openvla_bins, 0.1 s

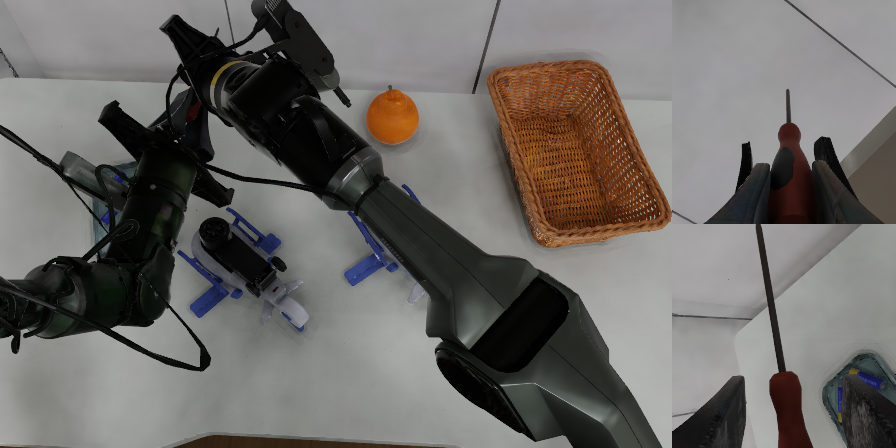R -144 -166 663, -46 -31 83, 57 61 54, 36. L -161 -128 645, 15 -85 51, -59 -49 -64, 17. Camera 761, 0 -48 -88

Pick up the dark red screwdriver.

133 131 121 128 128 128 91 128 128 128 128 128 128 0
